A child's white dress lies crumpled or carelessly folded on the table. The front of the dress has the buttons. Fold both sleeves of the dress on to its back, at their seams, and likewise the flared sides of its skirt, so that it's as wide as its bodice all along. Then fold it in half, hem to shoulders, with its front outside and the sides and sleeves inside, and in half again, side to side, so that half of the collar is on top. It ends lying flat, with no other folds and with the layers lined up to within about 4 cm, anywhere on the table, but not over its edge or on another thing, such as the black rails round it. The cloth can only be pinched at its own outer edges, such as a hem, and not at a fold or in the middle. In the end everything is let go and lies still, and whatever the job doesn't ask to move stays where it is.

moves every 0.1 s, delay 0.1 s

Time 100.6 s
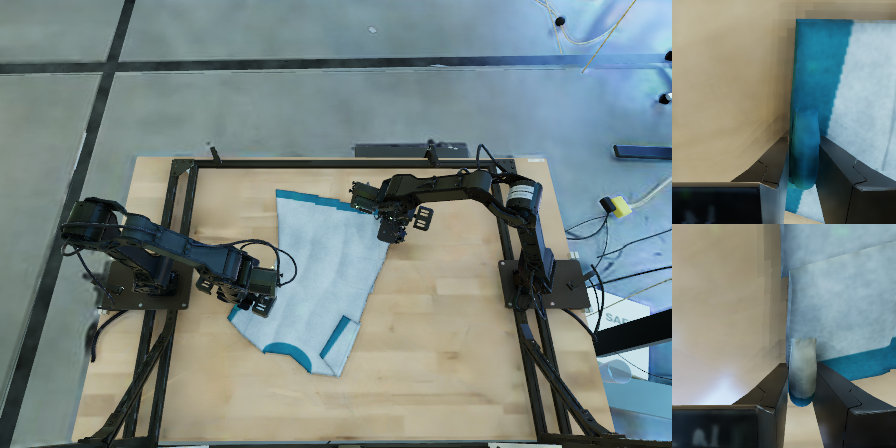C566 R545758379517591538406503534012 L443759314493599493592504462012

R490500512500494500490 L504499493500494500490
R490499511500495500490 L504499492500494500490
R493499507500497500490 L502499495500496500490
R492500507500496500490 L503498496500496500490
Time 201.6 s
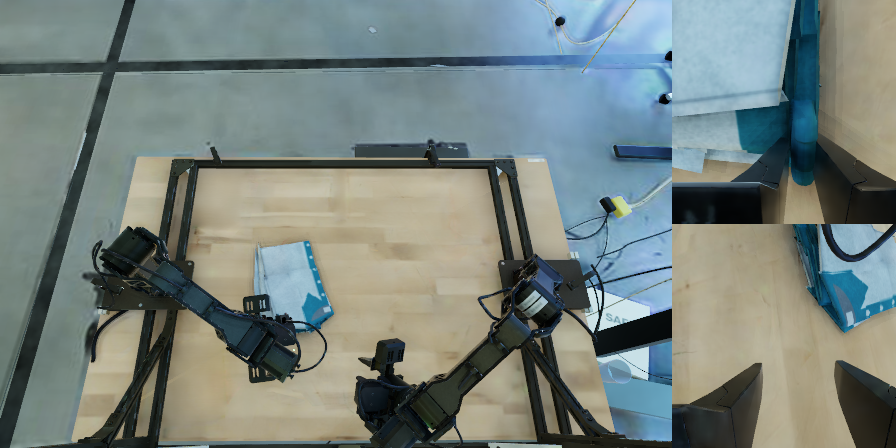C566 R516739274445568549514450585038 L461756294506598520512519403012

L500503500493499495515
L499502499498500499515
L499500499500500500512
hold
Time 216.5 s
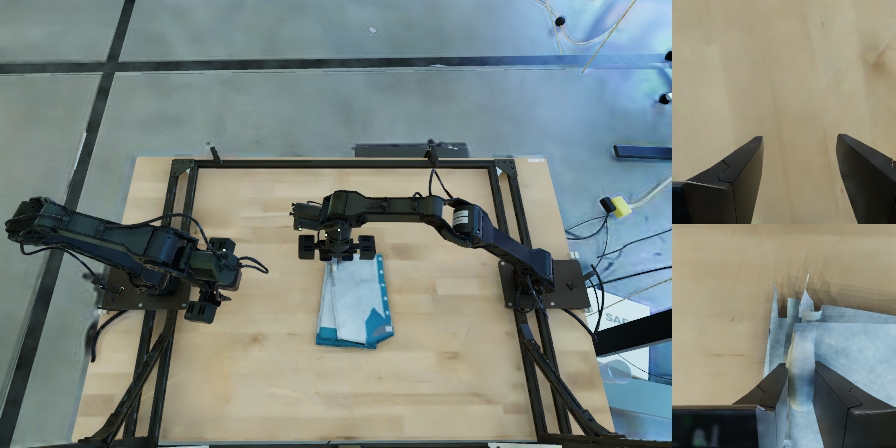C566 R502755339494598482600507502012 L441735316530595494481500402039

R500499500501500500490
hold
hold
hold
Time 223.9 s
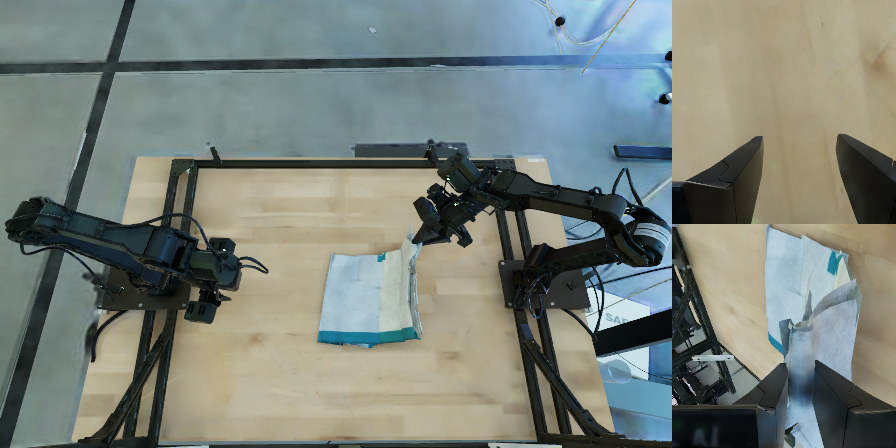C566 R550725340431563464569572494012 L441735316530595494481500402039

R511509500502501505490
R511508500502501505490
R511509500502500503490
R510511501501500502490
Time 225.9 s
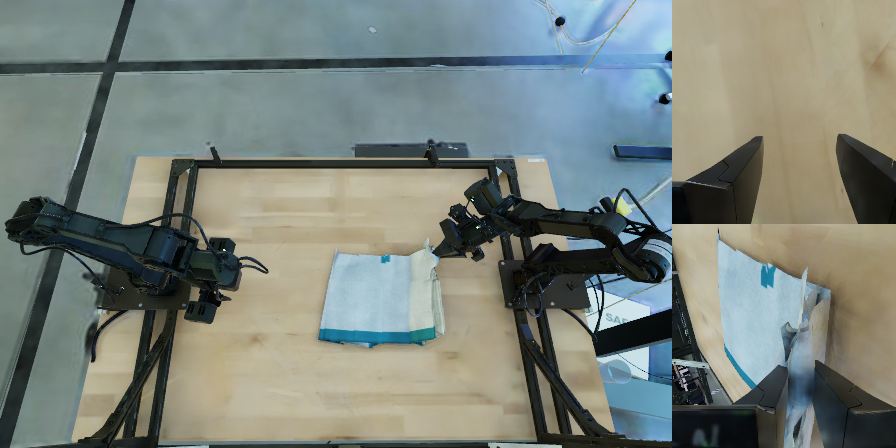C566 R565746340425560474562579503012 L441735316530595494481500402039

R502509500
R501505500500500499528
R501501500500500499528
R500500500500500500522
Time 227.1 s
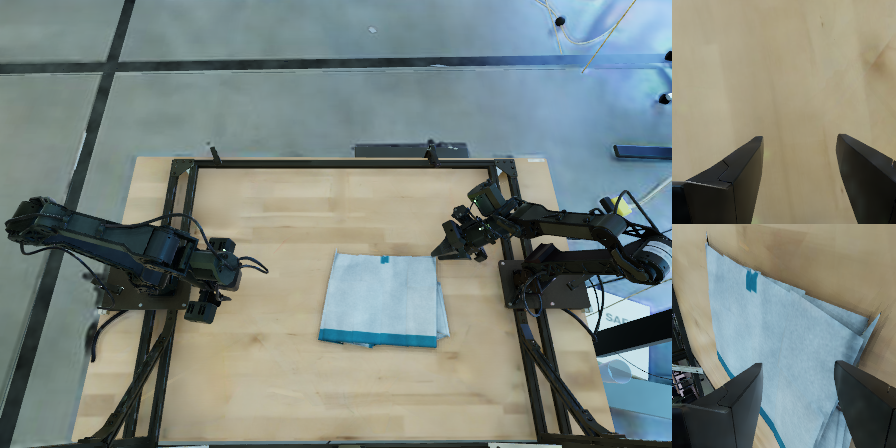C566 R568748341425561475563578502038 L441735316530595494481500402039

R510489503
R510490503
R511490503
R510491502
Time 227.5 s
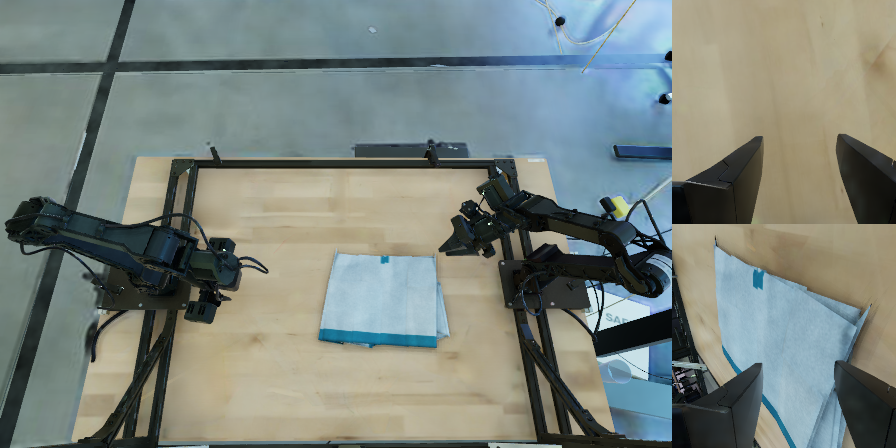C566 R572743342425561475563578502038 L441735316530595494481500402039

R505495501
hold
hold
hold
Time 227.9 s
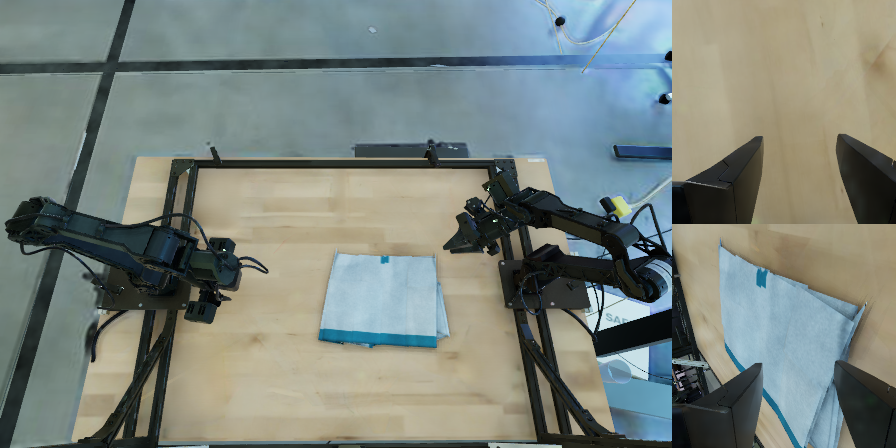C566 R573741343425561475562578503038 L441735316530595494481500402039

hold
L502499500
L510496498
L519493494
L529491491
L538491488500499500500
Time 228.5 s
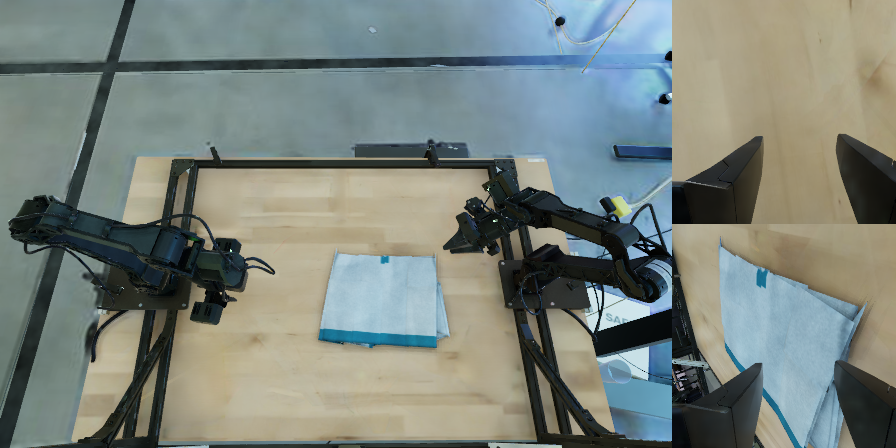C566 R573741343425561475562578503038 L446733315530595494481500402039

L545493485500498500500
L550497481500497500500
L554502479
L556508477500498500500
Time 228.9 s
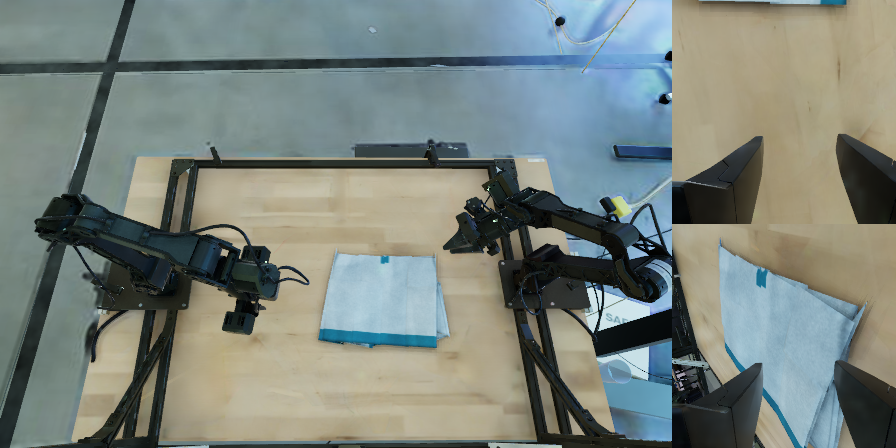C566 R573741343425561475562578503038 L465731309530595495484500401039

L555514476501498500500
L552520476501497500500
L548523476
L541524478
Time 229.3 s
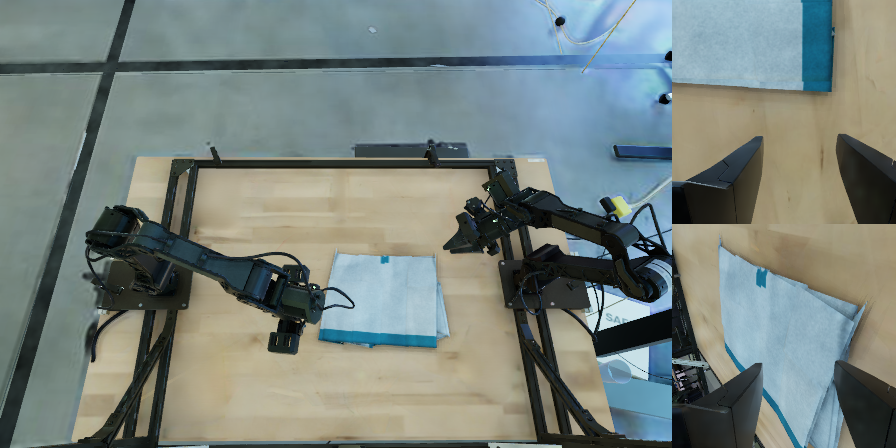C566 R573741343425561475562578503038 L486738300530595497487501401039

L533522482500499500500
L523519487
L514511491
L506505496
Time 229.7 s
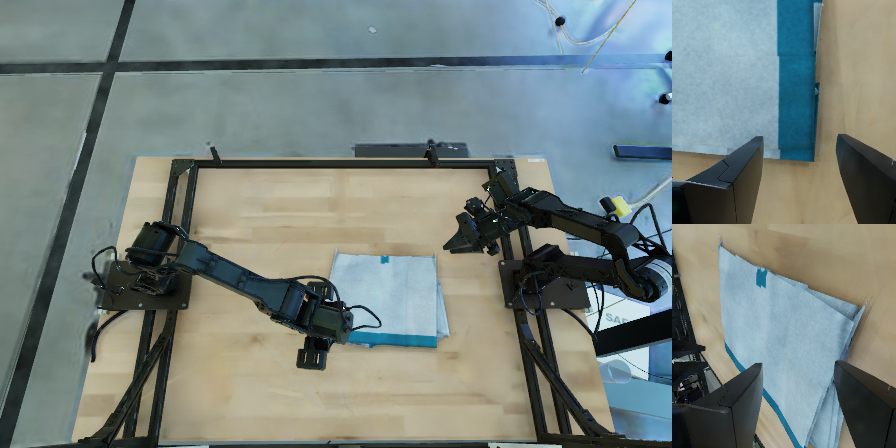C566 R573741343425561475562578503038 L498746294530595498488501401038

L501501499
hold
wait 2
R499500499
R498501498501498498500
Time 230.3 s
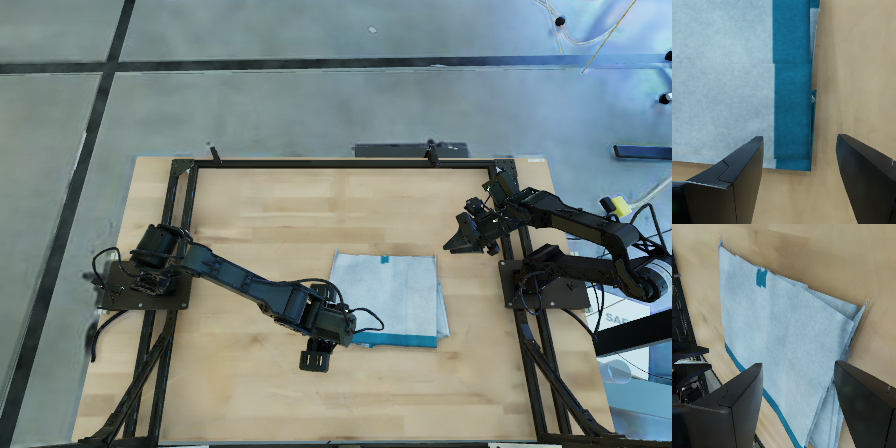C566 R573741343425561475562578503038 L499747293530595498488501401038

R497503494502495496500
R495503493503492494500
R493504490504489492500
R492505487505487491500
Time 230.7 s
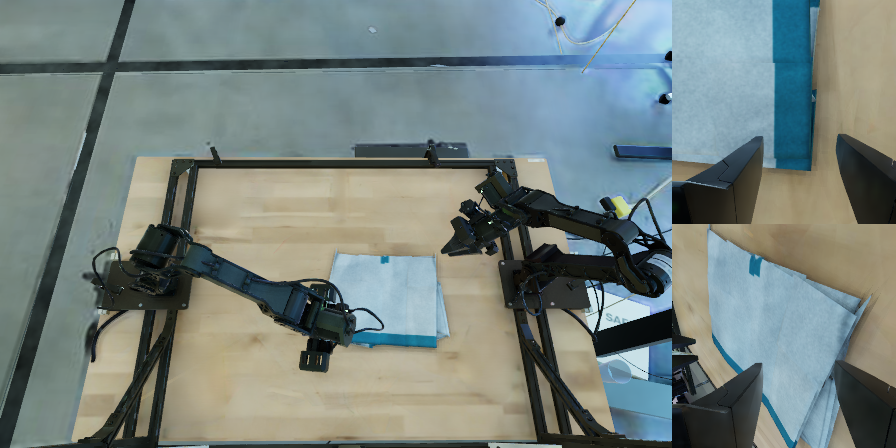C566 R572742340431566471567574510038 L499747293530595498488501401038

R490505485507485490500
R489505483508483489500
R488505482510482489500
R488505479512481490500
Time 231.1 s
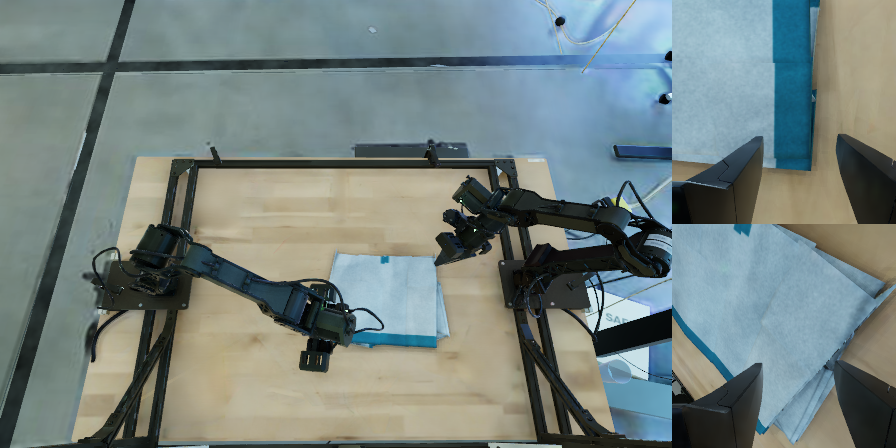C566 R568745334449578464572562533038 L499747293530595498488501401038

R487504477513481491500
R486503475514480492500
R487503472515479493500
R487502470516479494500
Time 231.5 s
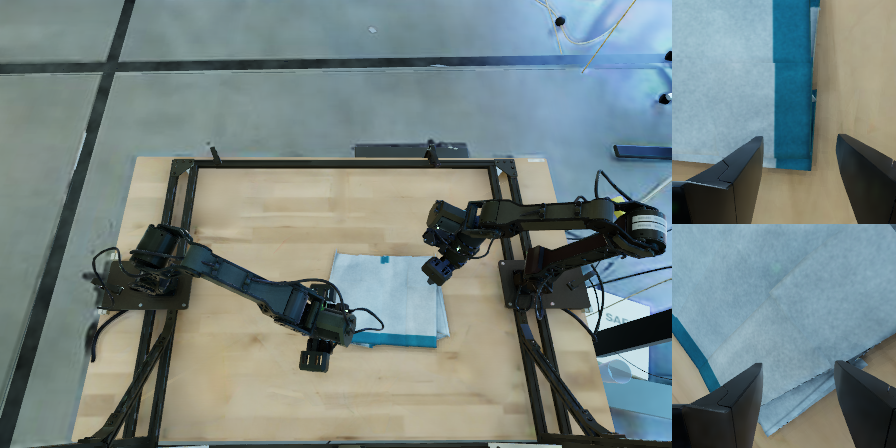C566 R563746324469590469565544562038 L499747293530595498488501401038

R488501468517479496500
R489500466517480498500
R490499465516481500500
R492498465515482501500
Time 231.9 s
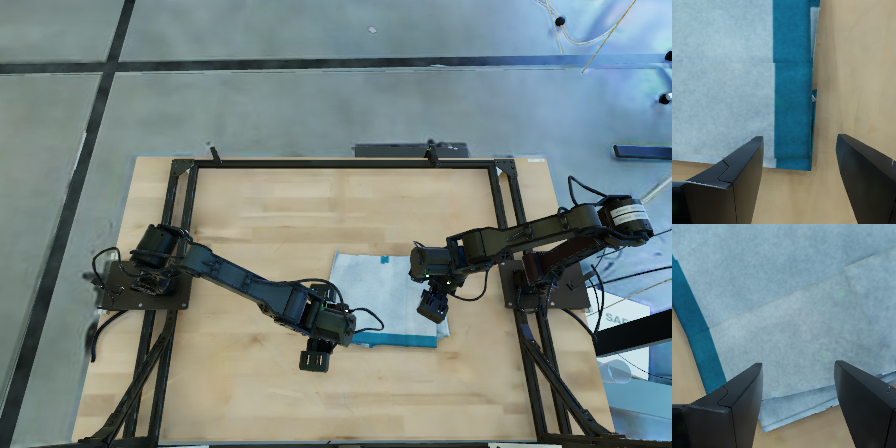C566 R559747311481597483544523587038 L499747293530595498488501401038

R494497466514482502500
R495496467512484503500
R497497469511486504500
R498497472509488504500
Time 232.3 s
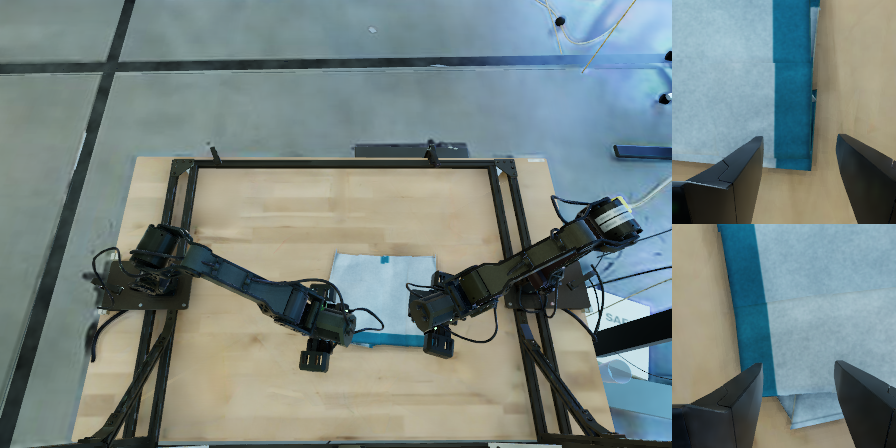C566 R557746298481598497521507598038 L499747293530595498488501401038

R500497477507491503500
R500497483505493503500
R500499490503496502500
R500500496
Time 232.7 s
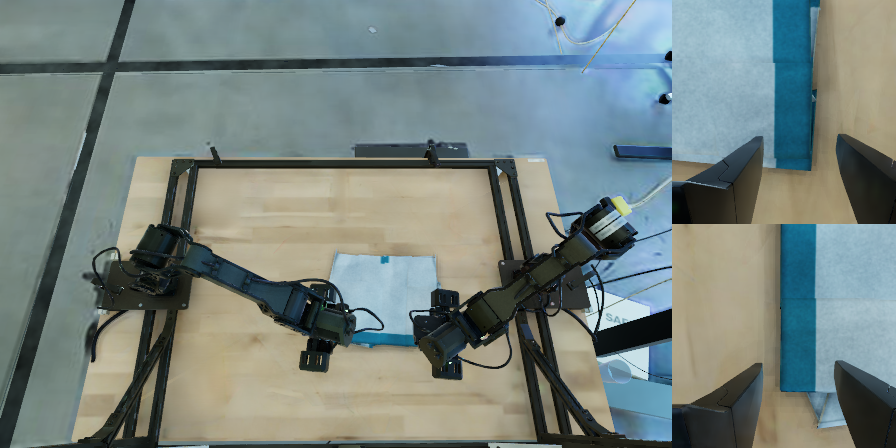C566 R557745289477597503508499600038 L499747293530595498488501401038

hold
hold
hold
hold
R499503500500500500486 L501503498500500500492
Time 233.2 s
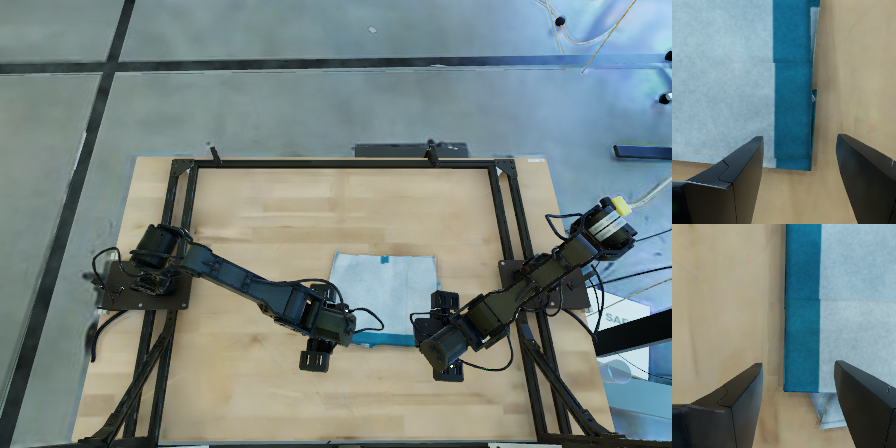C566 R557745289477597503507498600038 L499747293530595498488501401038

R499506499500500500486 L501507497500501500492
R500507499500501500491 L501508497500501500495
R500507499 L501508498500502500500
R500506500 L501507498
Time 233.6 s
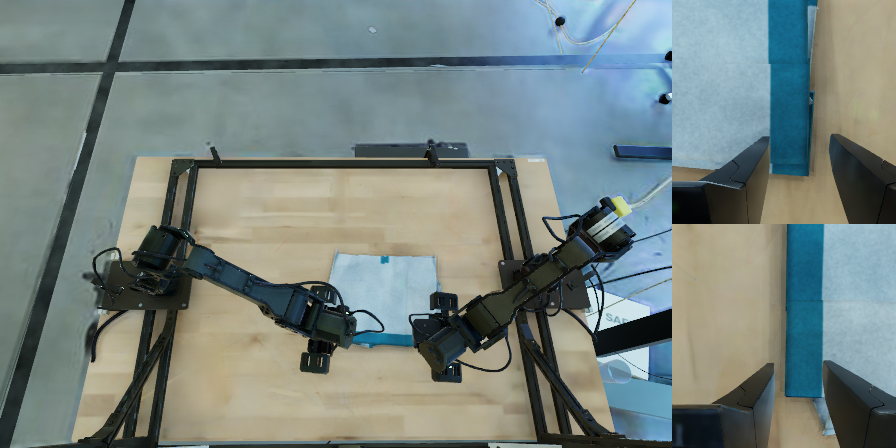C566 R557747289477597503508498600025 L499749293530595497488501401031

R500506500 L501506497
R500505500 L500505498500501500500
R500504500 L500505499
R500504499 L500506499
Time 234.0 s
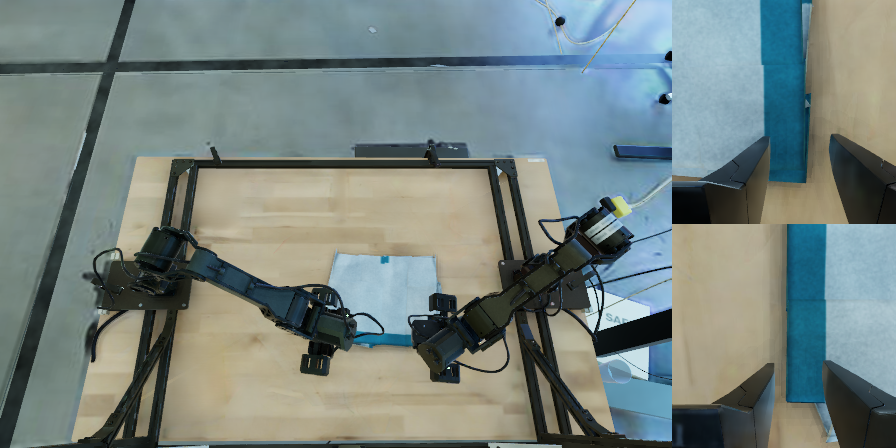C566 R557749289477597503508499600025 L500751292531595497486501401031

R500504499 L500506500
R501504500 L500505499
R501504500 L500504499500501500500
R501505500 L500504499
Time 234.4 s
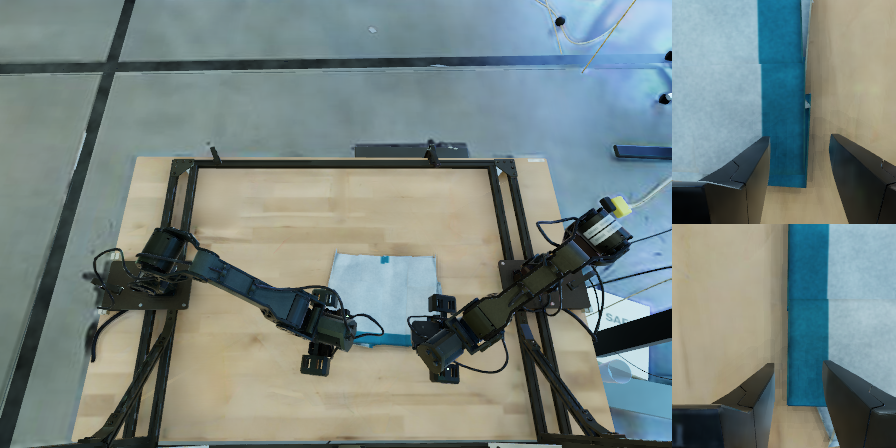C566 R557751288477597503508499600025 L500752292531595497486501401031

R500504500 L500504500
R500504501 L500504500
R500504500 L500504499
R500504500 L500505499
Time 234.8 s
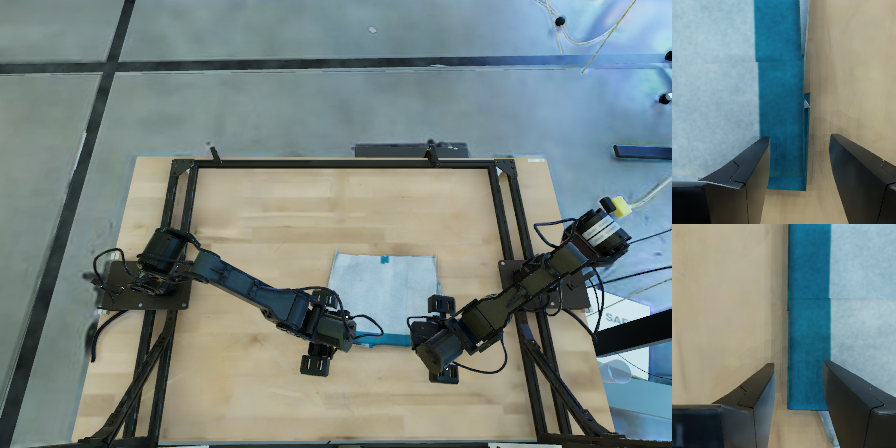C566 R557752288477597503508499600025 L500754291531595497486501401031

R500504500 L500505499501501501500
R501504499 L500505500
R501503500 L501503500
hold
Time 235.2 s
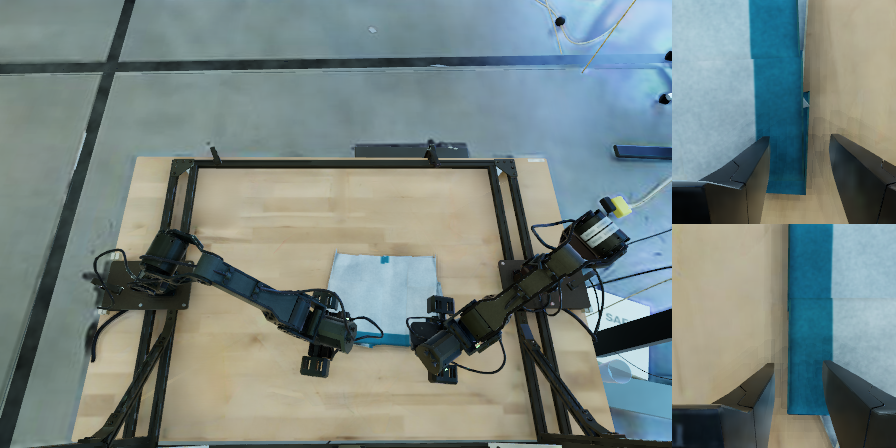C566 R557754288477597503508499600025 L500755291530595497485501401031

hold
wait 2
R500502500 L500501500
R500503500 L500502500
R500504500 L500503500
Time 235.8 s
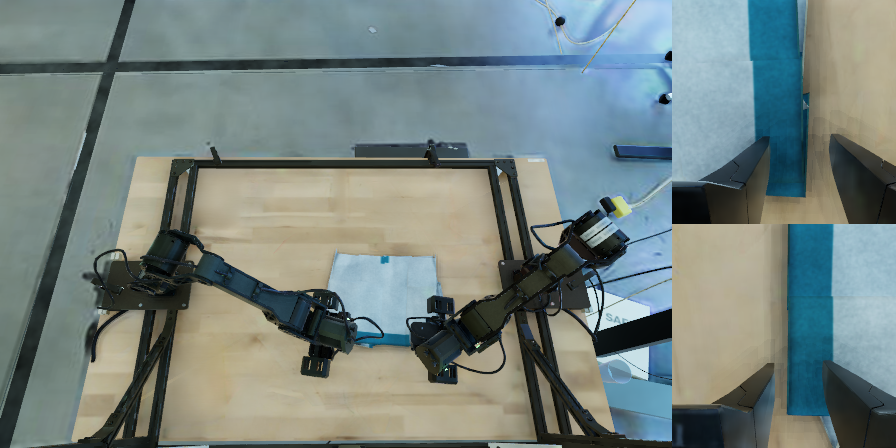C566 R557754288477597503508498600025 L500756291530595497485501401031

R500504500 L499504500
R500504500500501500500 L499503501
R501504500 L499503500
R500504500 L500503500499500500500
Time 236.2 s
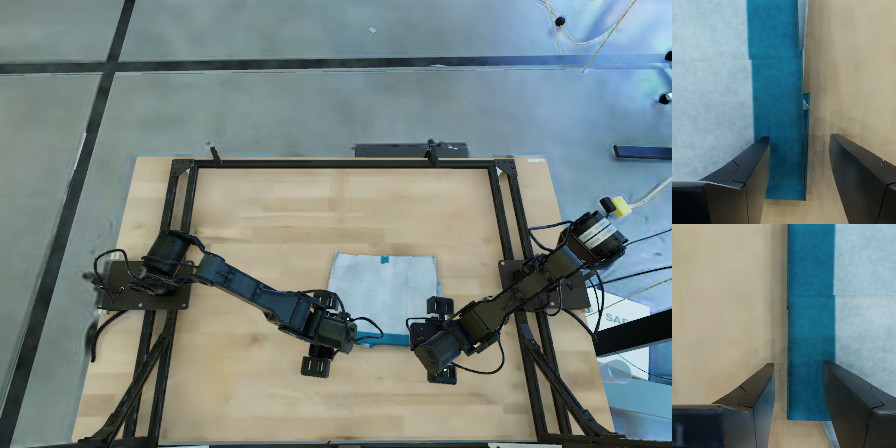C566 R557756288477597504509498600025 L500757291530595497485501401031

R500504500 L500503500
R500504500 L500503501
R500504500 L499503501
R500504500 L499503500
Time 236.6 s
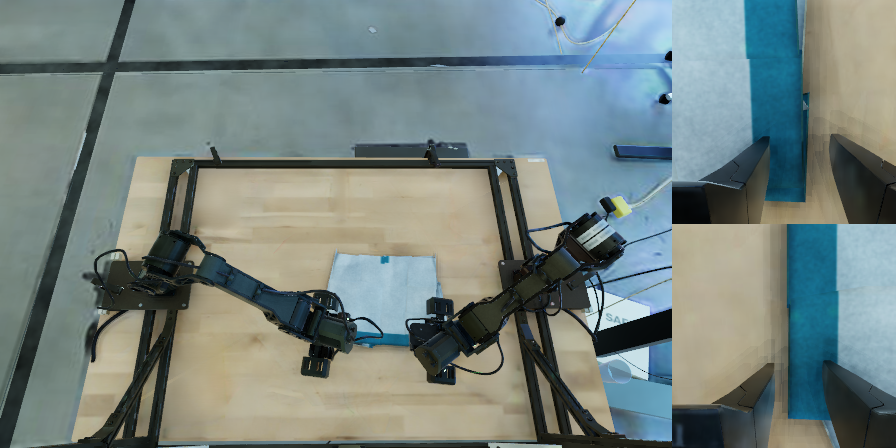C566 R557757288477597504509498600025 L500758291530595496485501401031

R500504501 L499504500
R501503501 L500503500
R501502500500500499476 L499502500500501500469
R502502501500500499476 L499502500500501500469
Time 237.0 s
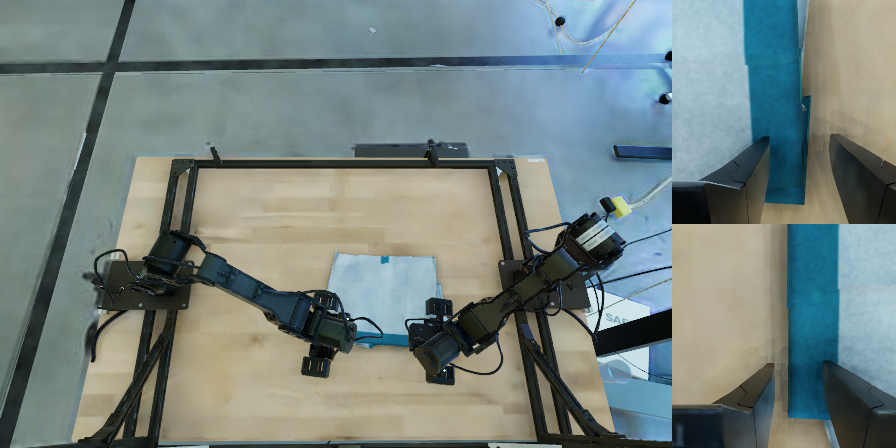C566 R556758288476597503510499600019 L500758291531595496484501401025

R501502501500500499487 L498502501501500500482
R502501500501500499490 L498502501501500501489
R501501500501500500490 L499502500500500501489
R500501501500500500490 L500500500500500500489
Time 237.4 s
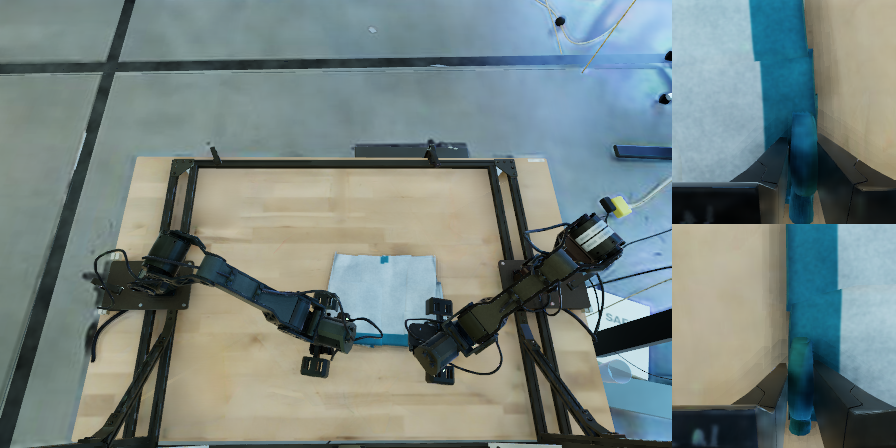C566 R556758288476597504509498600012 L500758291531595496484501401012

hold
hold
hold
hold
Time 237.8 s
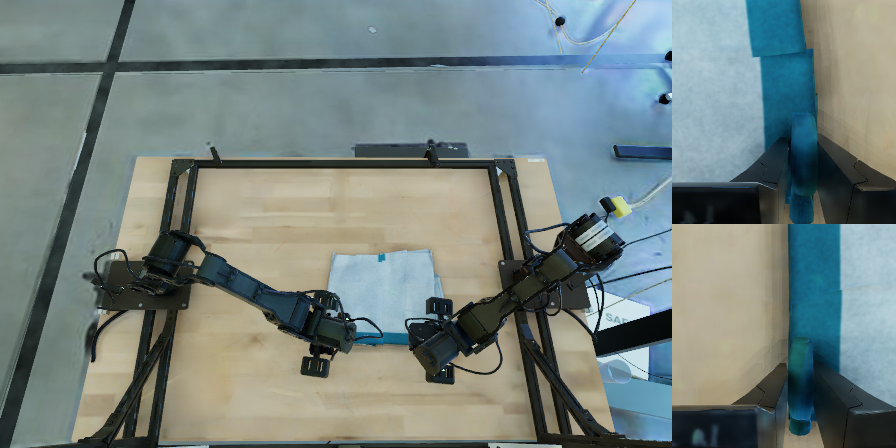C566 R557758289477597504510498599012 L500758291531595496484501401012

hold
hold
hold
R501494501 L501495501
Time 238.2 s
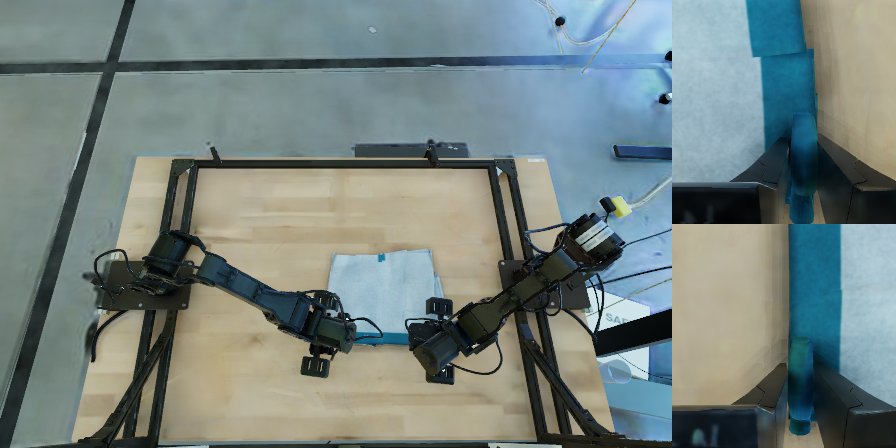C566 R557758289477597504510498599012 L500758291531595496484501401012

R501488503 L501490502
R501485504 L502486503
R501485505 L504484503499499499490
R500485505500499500490 L504484502
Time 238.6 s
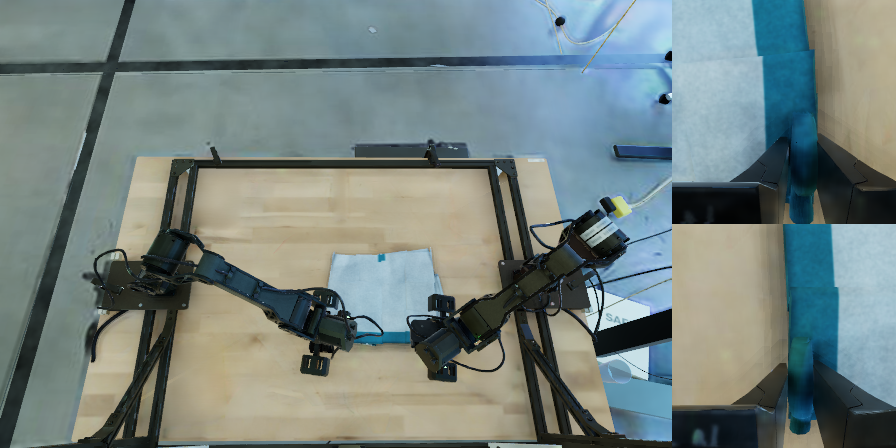C566 R557755290477597504510498599012 L500756292529596497484501401012

R500484504 L503484502500499499490
R501485504 L503483503
R501485504 L504483503500499499490
R500490503 L503488501
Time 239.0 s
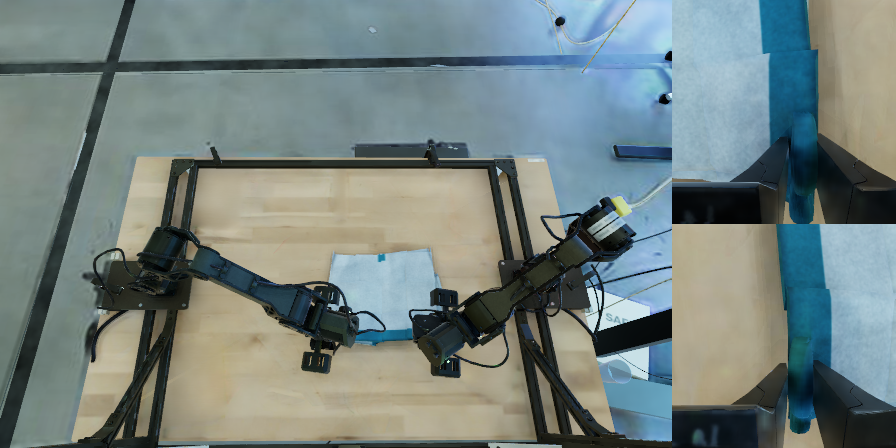C566 R558749292478597504509498600012 L501750293529596497485501401012

R500489503500499501490 L504488502499499499490
R502487503 L504486503499498499490
R502485504 L505483503
R502486505500499501490 L505483505500498499490
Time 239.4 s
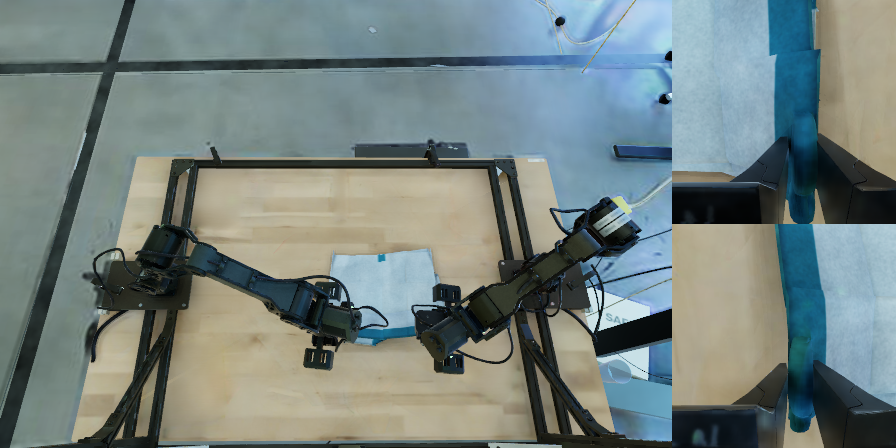C566 R558744293477597504509498600012 L502746294530596497487501401012

R502485505 L505483504
R502485505500499500490 L505483505500498499490
R502484505 L505483504
R502485505500498500490 L504484504500498499490
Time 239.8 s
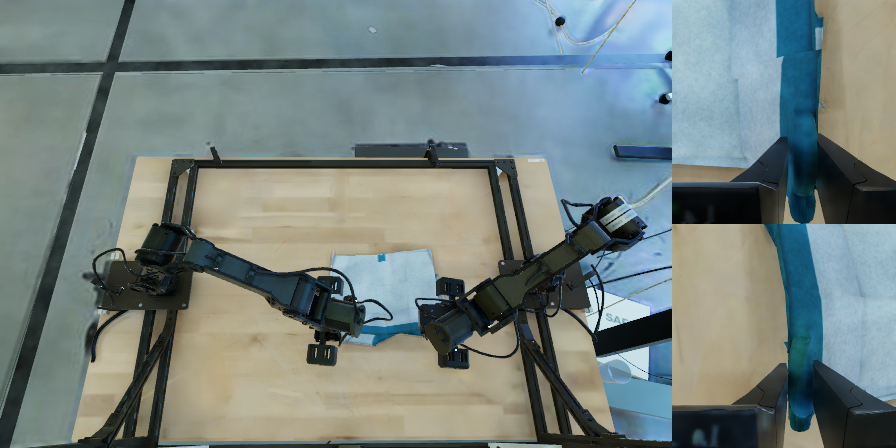C566 R559739295477597504507498600012 L503741296529596498489501401012

R501491503 L503489503
R501491503 L504488504
R502489505 L505486505500499499490
R503486506499499501490 L506484506500498499490
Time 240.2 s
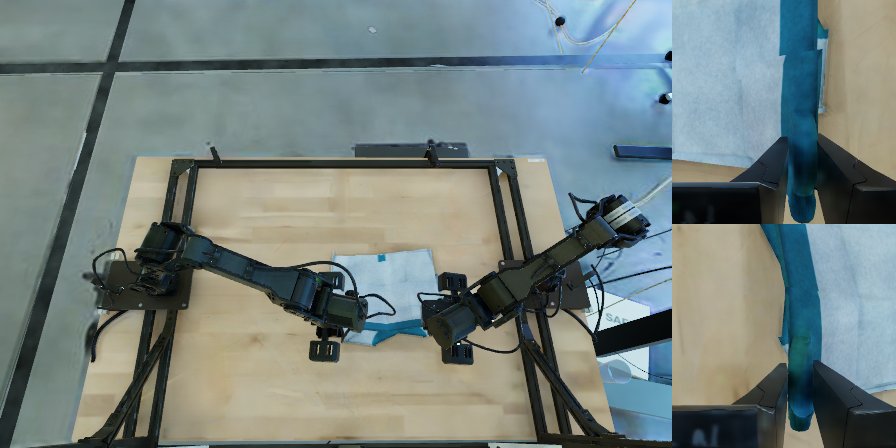C566 R560735297478597504506498600012 L504736298530595498491501400012

R503487506 L506484506
R503486506 L505485506500498499490
R503486506500499501490 L505485507
R503487506 L505485507500498499490
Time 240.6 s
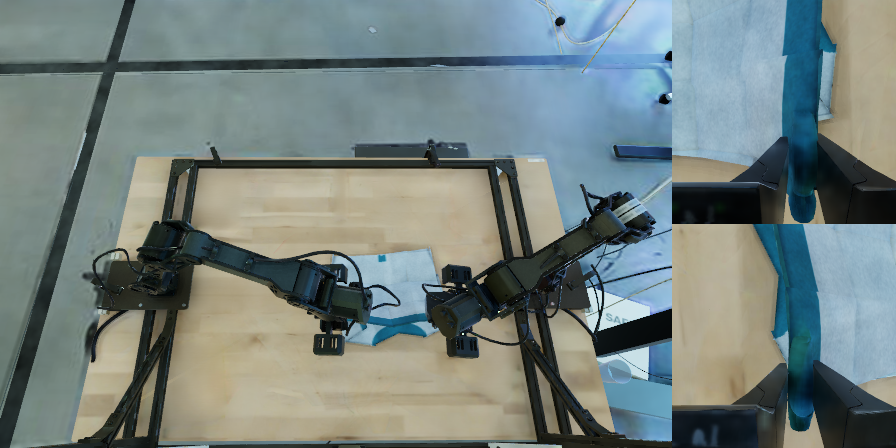C566 R562730299477597502505499600012 L506731300530595499494501400012

R503487506500498500490 L505484507500498499490
R501491504 L503489504
R501491505 L504490505499498500490
R503490508 L504489507
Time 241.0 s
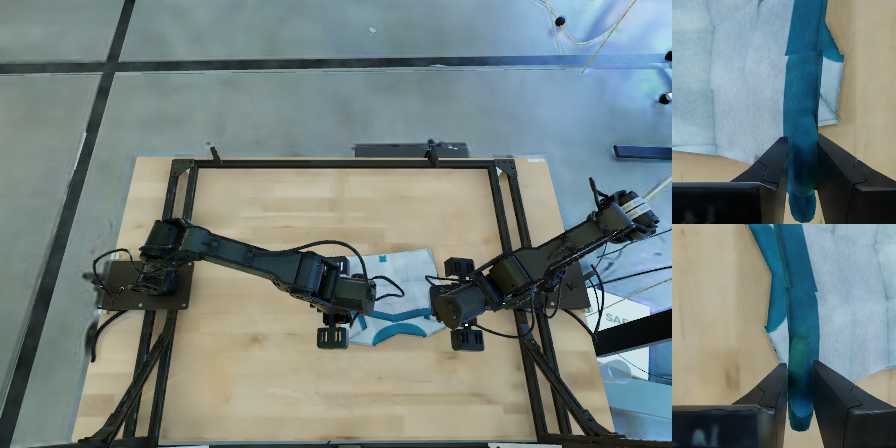C566 R562726301477597502503499600012 L508727303530595500496501400012

R503488509500499501490 L505486509500498499490
R504489509 L505486509
R503488509500498501490 L505487509500498499490
R503487509 L505486509
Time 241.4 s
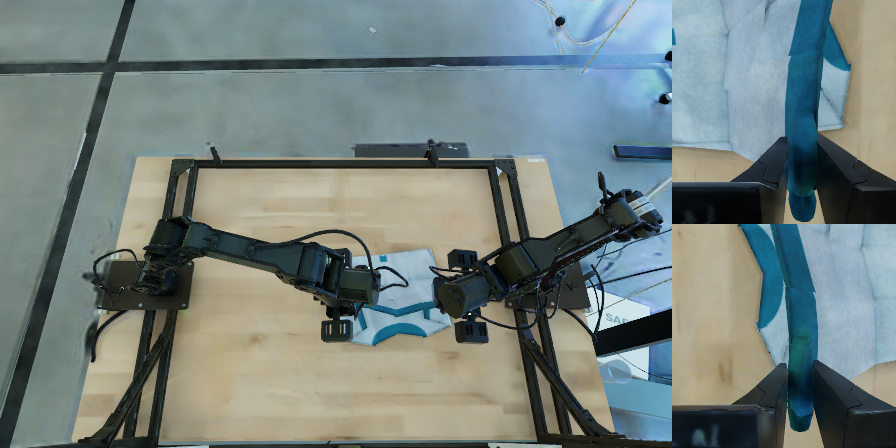C566 R564722305477597502502499600012 L509723306530595501499501400012

R503488510 L505486510500498499490
R503488510500499500490 L505486509500498499490
R502492506 L504491506
R501497502 L502496502
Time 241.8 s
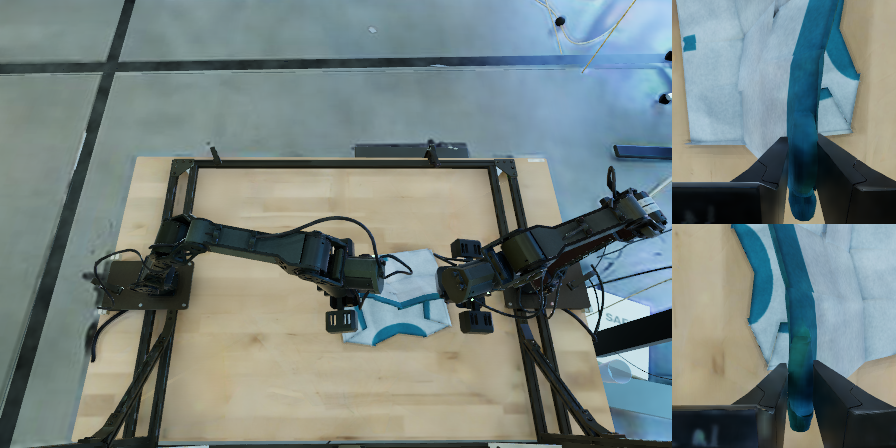C566 R565717308477597501501499600012 L511719310530595502501501400012

L501497500
L500498500
L501498500
L501497499
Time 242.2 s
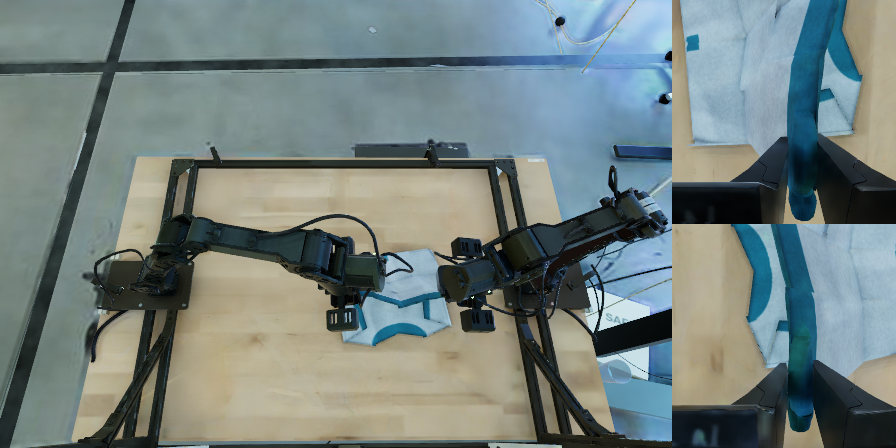C566 R565717309477597501500499600012 L511718310530595502502501400012

L501497500
hold
hold
hold
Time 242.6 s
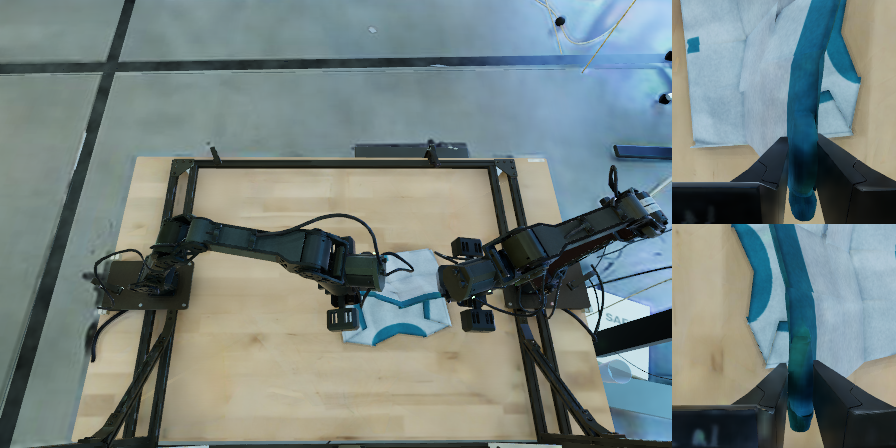C566 R565717309477597501500499600012 L511718310530595502502501400012

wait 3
R501503498 L501504496
R502507496500498500490 L502508491500498500490
R502510495 L502510489
R503510495500498500490 L502510488500498501490
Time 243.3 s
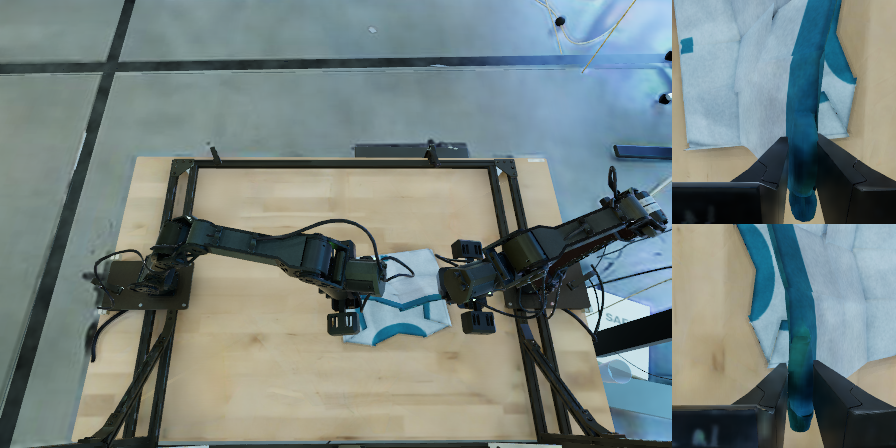C566 R566719308477597501499499600012 L512719307531595502502501400012

R503510495 L502510488500498500490
R502509495500498500490 L502510489
R502509495 L502510490500498500490
R503510495500498500490 L502510490
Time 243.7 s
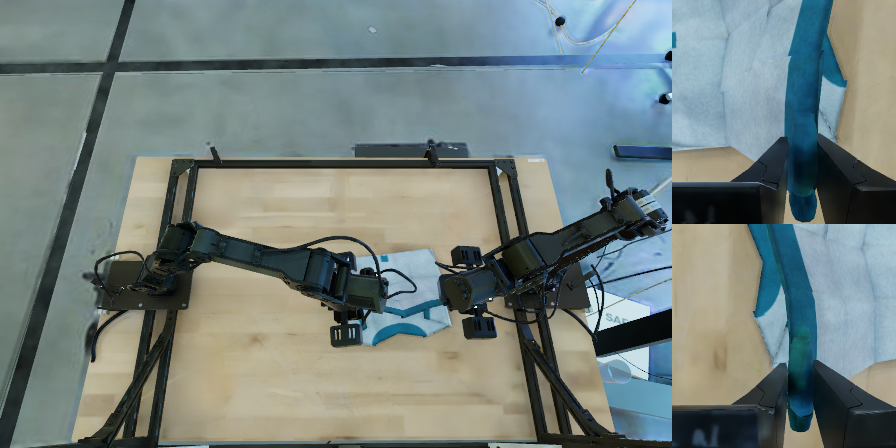C566 R567722306477597500497499600012 L513723303531595503505501400012

R502511495 L502512490500498501490
R502511495500498500490 L502513491
R502511495 L501513491
R502512495 L501513491500499500490
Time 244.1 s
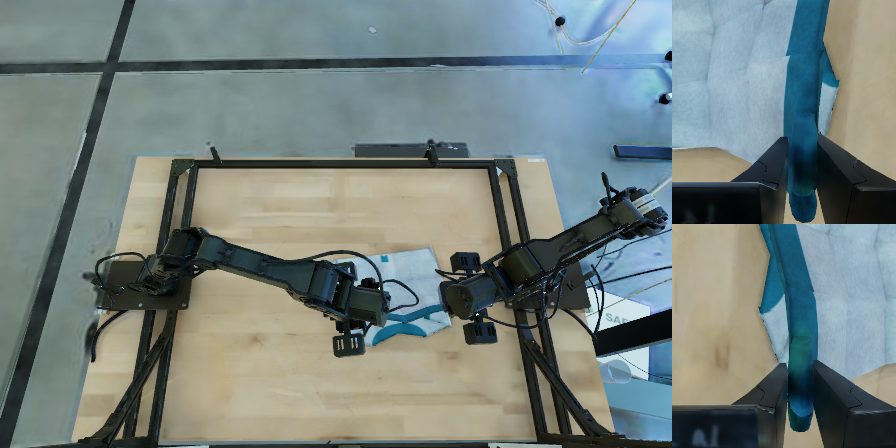C566 R568727304477597499494499600012 L513727299530595503507501400012

R502512495500499500490 L501513492
R501512494 L501512491500498500490
R501512495500498500490 L501512492
R501513495 L501514493
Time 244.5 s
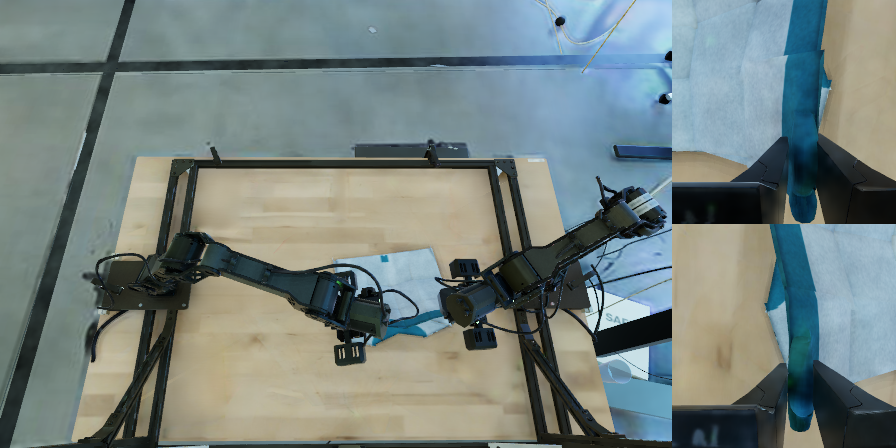C566 R568731302477597499493499600012 L514732296530595504509501400012

R501513495 L501514493
R501513494 L500515494500498500490
R501514494500499500490 L500515493
R501514494 L501514493
